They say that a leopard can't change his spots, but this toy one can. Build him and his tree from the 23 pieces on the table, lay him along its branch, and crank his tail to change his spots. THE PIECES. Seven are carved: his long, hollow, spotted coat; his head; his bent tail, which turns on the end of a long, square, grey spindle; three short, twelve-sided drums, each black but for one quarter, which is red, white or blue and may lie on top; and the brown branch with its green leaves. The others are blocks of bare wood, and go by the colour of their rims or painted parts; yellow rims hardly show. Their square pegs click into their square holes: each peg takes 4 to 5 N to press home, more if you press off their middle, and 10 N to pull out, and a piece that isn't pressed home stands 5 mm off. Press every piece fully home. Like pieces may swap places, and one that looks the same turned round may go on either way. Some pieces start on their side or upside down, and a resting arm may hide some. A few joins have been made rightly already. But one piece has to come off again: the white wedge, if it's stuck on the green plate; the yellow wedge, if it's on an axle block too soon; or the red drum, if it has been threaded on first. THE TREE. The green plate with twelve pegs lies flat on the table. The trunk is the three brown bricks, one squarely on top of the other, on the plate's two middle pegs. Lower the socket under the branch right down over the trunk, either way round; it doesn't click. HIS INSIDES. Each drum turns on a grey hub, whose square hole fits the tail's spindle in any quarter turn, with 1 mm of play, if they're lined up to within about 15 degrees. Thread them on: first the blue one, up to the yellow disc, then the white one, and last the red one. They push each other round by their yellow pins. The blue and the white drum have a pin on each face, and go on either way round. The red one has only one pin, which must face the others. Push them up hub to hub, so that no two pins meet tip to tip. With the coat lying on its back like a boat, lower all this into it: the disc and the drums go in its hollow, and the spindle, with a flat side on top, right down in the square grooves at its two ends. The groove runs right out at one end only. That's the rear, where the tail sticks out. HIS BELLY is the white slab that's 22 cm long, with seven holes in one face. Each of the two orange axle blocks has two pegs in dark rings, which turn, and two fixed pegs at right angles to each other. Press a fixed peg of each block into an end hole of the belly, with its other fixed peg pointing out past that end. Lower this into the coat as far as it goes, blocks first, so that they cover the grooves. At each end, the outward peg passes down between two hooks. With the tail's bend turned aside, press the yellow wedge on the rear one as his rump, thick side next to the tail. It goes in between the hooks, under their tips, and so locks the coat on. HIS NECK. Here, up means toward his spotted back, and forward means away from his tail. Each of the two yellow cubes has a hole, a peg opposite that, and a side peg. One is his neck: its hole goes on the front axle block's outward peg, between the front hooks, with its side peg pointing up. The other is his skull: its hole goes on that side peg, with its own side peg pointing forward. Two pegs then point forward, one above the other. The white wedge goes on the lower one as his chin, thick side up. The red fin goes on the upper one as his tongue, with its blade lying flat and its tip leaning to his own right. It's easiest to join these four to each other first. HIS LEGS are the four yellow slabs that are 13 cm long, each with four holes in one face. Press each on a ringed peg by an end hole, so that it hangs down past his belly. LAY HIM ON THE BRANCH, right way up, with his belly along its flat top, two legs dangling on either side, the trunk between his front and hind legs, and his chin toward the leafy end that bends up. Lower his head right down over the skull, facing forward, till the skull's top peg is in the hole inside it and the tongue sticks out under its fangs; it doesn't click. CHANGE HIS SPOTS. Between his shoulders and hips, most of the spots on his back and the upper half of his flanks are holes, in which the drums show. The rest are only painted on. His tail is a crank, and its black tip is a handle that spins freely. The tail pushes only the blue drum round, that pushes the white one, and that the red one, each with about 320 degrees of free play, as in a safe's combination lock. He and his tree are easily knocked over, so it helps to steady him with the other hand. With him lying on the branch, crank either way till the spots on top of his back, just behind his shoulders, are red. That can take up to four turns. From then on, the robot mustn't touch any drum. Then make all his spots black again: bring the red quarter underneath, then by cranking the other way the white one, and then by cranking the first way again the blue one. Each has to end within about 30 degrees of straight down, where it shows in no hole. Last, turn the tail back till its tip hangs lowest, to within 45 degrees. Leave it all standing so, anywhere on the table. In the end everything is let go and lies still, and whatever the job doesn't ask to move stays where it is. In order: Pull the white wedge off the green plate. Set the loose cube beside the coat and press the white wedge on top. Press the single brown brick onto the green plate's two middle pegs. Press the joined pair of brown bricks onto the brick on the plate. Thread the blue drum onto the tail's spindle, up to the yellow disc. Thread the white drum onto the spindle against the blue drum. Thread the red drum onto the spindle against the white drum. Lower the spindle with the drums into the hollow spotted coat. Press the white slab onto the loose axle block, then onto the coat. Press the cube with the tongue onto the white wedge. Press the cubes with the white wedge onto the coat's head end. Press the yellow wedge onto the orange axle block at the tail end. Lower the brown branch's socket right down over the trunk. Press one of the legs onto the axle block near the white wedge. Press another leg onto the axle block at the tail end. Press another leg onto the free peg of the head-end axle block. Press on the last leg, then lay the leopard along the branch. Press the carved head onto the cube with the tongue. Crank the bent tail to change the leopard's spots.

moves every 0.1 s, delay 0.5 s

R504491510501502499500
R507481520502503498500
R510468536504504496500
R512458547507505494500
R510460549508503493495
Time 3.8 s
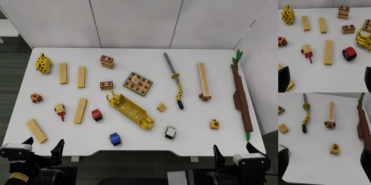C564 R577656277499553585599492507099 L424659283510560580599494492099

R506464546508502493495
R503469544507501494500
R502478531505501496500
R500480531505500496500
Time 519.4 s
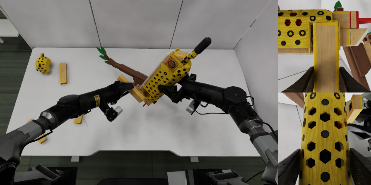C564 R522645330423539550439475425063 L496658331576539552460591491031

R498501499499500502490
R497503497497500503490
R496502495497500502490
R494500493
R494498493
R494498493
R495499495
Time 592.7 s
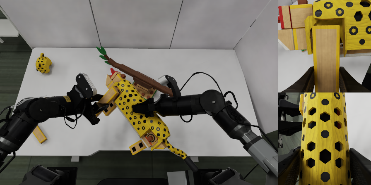C564 R500643304413549510549581533063 L473648313560573533553494416031

R495487494501498503490 L499509498497501502490
R494483494502498504490 L499513498497502503490
R493479492503497506490 L499516497496502504490
R492475491504497506490 L499518496495502504490
R491472491505496507490 L498521496494502505490
R490469490505496508490 L498522495494502505490
R490466489506495508490 L498523494493503505490
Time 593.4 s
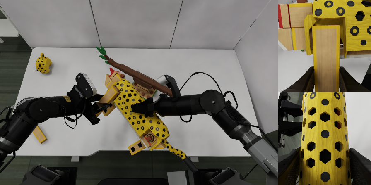C564 R499642304413548511549581533063 L473648313560573533554493416031

R490466489507495508490 L498524494493503505490
R490465489507495509490 L498524493493503505490
R490466490507495509490 L498523493493503505490
R490466489507495509490 L498523493493503505490
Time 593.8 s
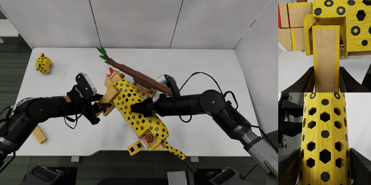C564 R499641303413548511548581532063 L473648313560573533554493416031

R493474492506496507490 L498516495495502504490
R494481494505497505490 L498511496497501503490
R496485496504498504490 L498507497498501502490
R496488496503498503490 L499506498498501502490
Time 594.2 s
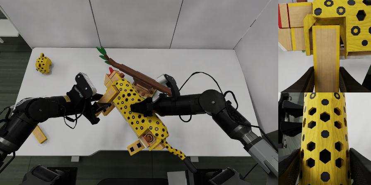C564 R498641303413548511549581532063 L473648313560572533554494416031

R497491496503498502490 L499506499498501502490
R497493496502498502490 L499505500499500501490
R498496497 L499503500
R499498498501499501490 L500502500
R499500498 L500500500500500501490
R499502498500499500490 L500499501
R499501498
R499500498
R499500498
R499500498
R498500497
R498500497
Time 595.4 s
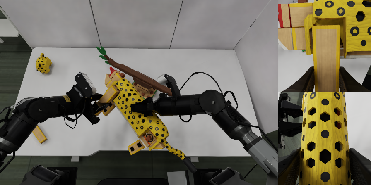C564 R499641304413548511549581532063 L473647313560572533554493416031

R499500498
R499500498
R499500498
R499500498
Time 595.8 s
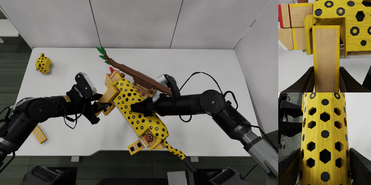C564 R499641304413548511549581532063 L473647313560573534554494416031

R499500498
R499500498
hold
R496488495502498503490 L499510498498501501490
R493479492504497505490 L499517496495502503490
R492475491504497506490 L498521495494502504490
R491470490505496508490 L498523494493502504490
R490466489505496508490 L498524493493502504490
R491465489506496508490 L498525492493502504490
R490463488506495509490 L498526492492502504490
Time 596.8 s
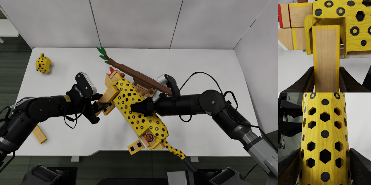C564 R499641304413548511549581533063 L473647313560573533554494416031

R489460487506495510490 L498528491492502505490
R488458486507495511490 L497529491491503505490
R488456486507495511490 L497531490491503505490
R488456486507494511490 L497531490491503505490
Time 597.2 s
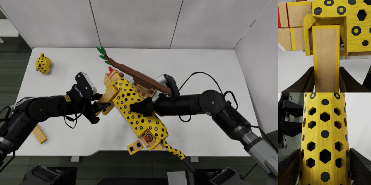C564 R498640303413548511549581533063 L473647313559573533554495416031

R488454485508494512490 L498533489490503505490
R487452484508493512490 L498535488489503506490
R487452484508493512490 L497535488489503506490
R487452484508493512490 L497534488489503506490
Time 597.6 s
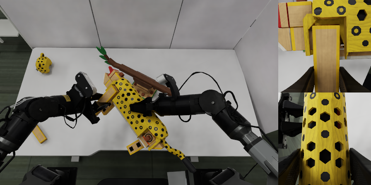C564 R498640304413548512549581533063 L473647313560573534554495416031

R488453483508493512490 L498535488489503506490
R488453483508493512490 L498535488489503506490
R488453483508493512490 L498535488489503506490
R488453483508494512490 L498535487489503506490
R488453483508493512490 L498535487489503506490
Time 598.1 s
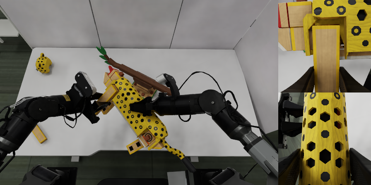C564 R498640304413548512549581533063 L473647314560573534554495416031

R487453483507493512490 L498535487489503506490
R491465486506495509490 L498526489491502504490
R494474489504496507490 L498520491493502503490
R494475490504496507490 L499519491494502503490
R495482492503497505490 L499515492495502502490
R497487493502497504490 L499511493496501502490
R498490494502498503490 L499508494497501501490
R499493495501498502490 L499507495
R499495496 L500506496498501501490
R500497497500499501490 L500505496
R500499498 L500503497499500500490
R501501499499499500490 L500501498
R502503499 L500500499500500499490
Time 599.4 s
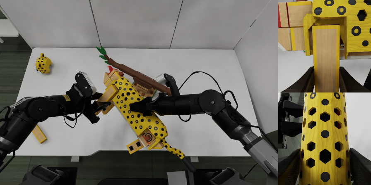C564 R498640304413548512549580534063 L473647314560573534554495416031

R502503499499500499490 L500500499
R501503498
R501503498
R501503499
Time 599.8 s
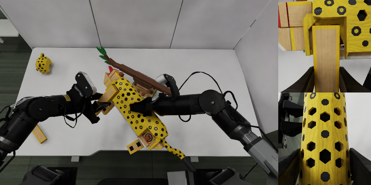C564 R498640304413548512549581534063 L473647314560573534554495416031

R501503499
R501503499
R501503499
R501503499
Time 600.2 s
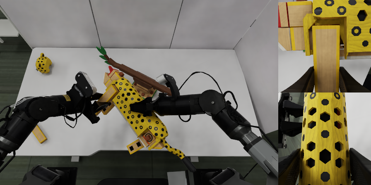C564 R498641304413548512549581534063 L473647314560573534554494416031

R501503499
R501502499
R501502500
hold
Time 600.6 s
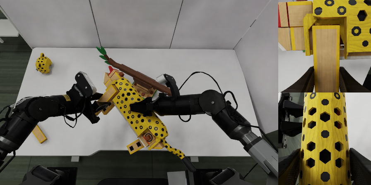C564 R498641304413548512549581534063 L473647314560573534554494416031

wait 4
L500499500500500500531
L500499500500500500531
L500499500500500500525
L500500500500500501505
R500498502
R500498502
R499498502
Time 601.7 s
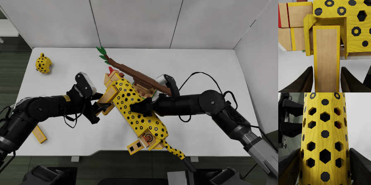C564 R498641303413548511549581533063 L473648313560573533554494416046

R499498502 L492493495
R500498503 L483486490498500501500
R500498503 L472491493494496503500
R500498503 L467500498491491504500
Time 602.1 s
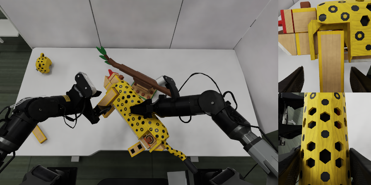C564 R498642302413549509549581533063 L473647313560573533554494416060

R499498515503504501490 L465513506490486504500
R499497528505507501490 L464521511489483504500
R499497527505506501490 L475518509492488503500
R499495536507509501490 L478520506491489503500
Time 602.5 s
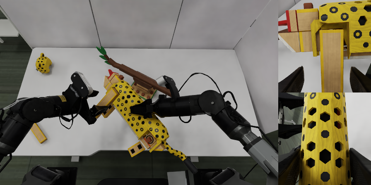C564 R498642302413549509549581533063 L470645312559573534555494417060

R498493543508510501490 L477523506490488503500
R498493547509511501490 L476525506490487503500
R500493551510512501490 L474526506489487503500
R501493553510513500490 L473525506490486502500
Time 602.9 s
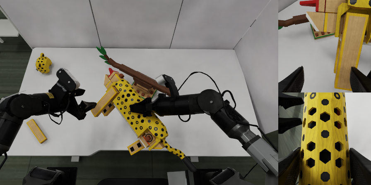C564 R498642304414549511550580533063 L460646315552577537566490425060

R501492553510513500490 L473524506491486502500
R501491553510513500490 L471525505491485502505
R502492553511514500490 L469525504490484502505
R503493548510512500490 L472524503491486502500
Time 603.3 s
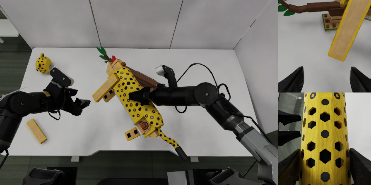C564 R497642316415549522553578533063 L452651318544581538577487437060

R504493545510511500490 L469525501490484502500
R504491542509510500490 L465527501490482502500
R504490531508508500490 L473522499491486502500
R504490520506506501490 L471523497491485502500
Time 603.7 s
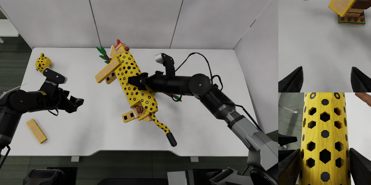C564 R497642331419547535557575532063 L443656320536585538586485452064

R504490512505504500490 L467524496491483502500
R503491509504503500490 L474521496492487501500
R503490508504503501490 L472522494492486501500
R503491508504503500490 L468524491491483501500
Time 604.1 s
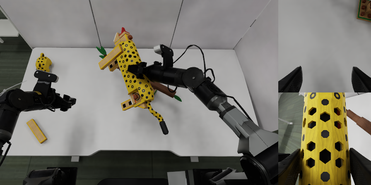C564 R497643343423545545561573531063 L433662322527589537594484469065

R503491508504503500490 L475520492492487501500
R503491508504503500490 L472521490491485501500
R503491507504502500490 L468523488491483501500
R503490507504502501490 L475520489492486500500
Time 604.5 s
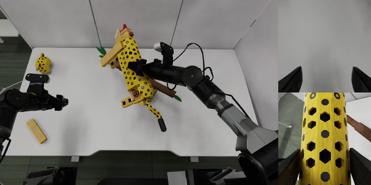C564 R497643345424545547562572531063 L425667321520592535598484485065

R503491507504502501490 L474521486492486500500
R503491507504502500490 L470522483491483501500
R503491507504502500490 L477519485492487500500
R503491507504502500490 L475520483492485500500
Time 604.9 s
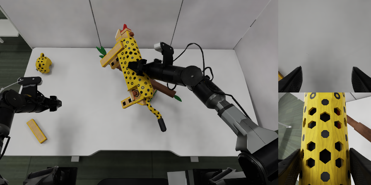C564 R497643345424545548562572530063 L415672320513594531599486503065

R503491507504502500490 L472522480491483500500
R503491507504502500490 L479518483493487500500
R503491507504502500490 L477520480492486500500
R503491507504502500490 L474521476491483500500
